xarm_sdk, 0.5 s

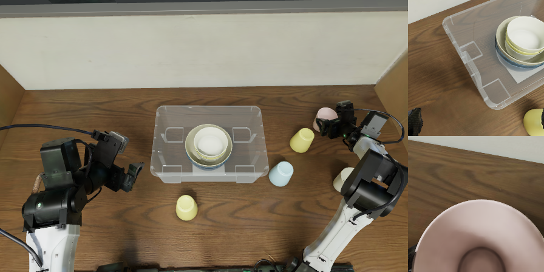R 541 -486 76, 83 24 -50, 28 -96 1, 78. L 290 214 287, 67 -38 -64, -49 -87 0, 92. Camera 21 20 883, 49 -2 -87, -3 -100 1
right.set_servo_cartesian([541.1, -486.0, 76.0, 179.0, -59.7, 17.3])
right.set_gripper_position(709)
left.set_servo_cartesian([289.8, 213.5, 286.8, 179.7, -50.2, -29.2])
left.set_gripper_position(843)

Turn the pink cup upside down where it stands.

right.set_servo_cartesian([543.4, -487.6, 154.8, 172.1, -62.1, 23.2])
right.set_gripper_position(672)
left.set_servo_cartesian([290.1, 213.6, 286.8, 179.7, -50.3, -29.1])
left.set_gripper_position(845)
